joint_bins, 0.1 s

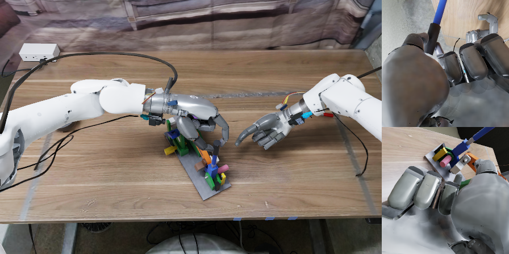R joints 13 -42 -93 -53 55 -27 69, 502 -130 127, -60 80 -3, -15 -8 99, 32, tips -44 -140 236, -41 -183 236, -14 -141 137, 7 -140 130, 21 -146 122. L joints -22 38 107 -70 -21 -56 -16, 429 -46 219, -52 -35 -78, 54 -84 2, 15, tips -55 158 216, -57 182 217, -25 149 131, -6 151 126, 10 156 118. Camera 37 28 877, 57 -1 -82, -3 -100 0

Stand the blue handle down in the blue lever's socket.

128 128 128 128 128 128 128 92 128 128 128 128 128 128 128 128 128 128 128 128 128 128 128 130 124 128 136 127 122 126 0 128 128 128 128 128 128 128 128 128 128 128 128 128 128 128
